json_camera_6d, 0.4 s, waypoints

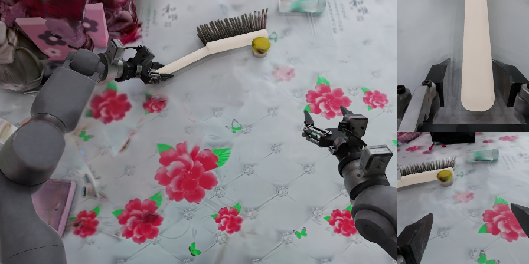R 311 -56 765, -6 -68 73, 99 -10 -1, 88. L -105 -204 1034, 68 -12 72, 55 74 -39, 45. Camera 855, -6 -43 -90
{"right": {"position": [0.311, -0.056, 0.765], "rotation": [-0.080, -0.724, -0.685, 0.995, -0.102, -0.008], "gripper": 0.088}, "left": {"position": [-0.105, -0.204, 1.034], "rotation": [0.490, -0.662, -0.567, 0.547, 0.740, -0.392], "gripper": 0.045}}

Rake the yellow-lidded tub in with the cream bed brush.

{"right": {"position": [0.355, -0.057, 0.762], "rotation": [-0.085, -0.726, -0.682, 0.995, -0.099, -0.018], "gripper": 0.088}, "left": {"position": [-0.087, -0.181, 1.022], "rotation": [0.551, -0.562, -0.617, 0.380, 0.827, -0.415], "gripper": 0.002}}
